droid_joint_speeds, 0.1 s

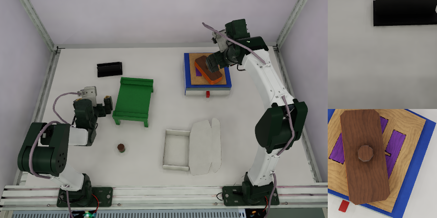R joints 11 107 107 -57 2 -13, 465 -218 223, 54 8 -84, 37 -92 16, 84. L joints -3 91 22 44 -7 -4, 388 303 69, 91 6 -41, 8 -100 2, 93. Camera -168 6 954, 50 0 -87, -1 -100 -1

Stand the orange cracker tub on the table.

[0.04, 0.30, 0.53, -0.41, 0.03, -0.07, 0.11, 0.00, 0.00, 0.00, 0.00, 0.00, 0.00, 0.00]
